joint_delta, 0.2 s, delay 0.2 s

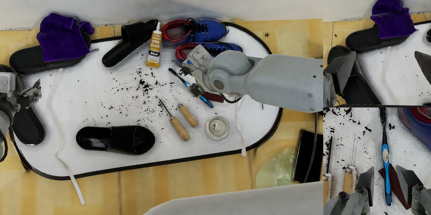R joints -11 58 -70 77 82 -37 19, 444 -96 58, 20 16 -97, 63 -78 0, 32. L joints 24 -13 57 -103 -81 -1 -19, 468 355 219, 70 -12 -71, -17 -98 -1, 77. Camera 104 45 1203, 24 -3 -97, -12 -99 0

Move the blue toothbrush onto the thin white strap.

R520509470492512511495501 L500500500500500500500501
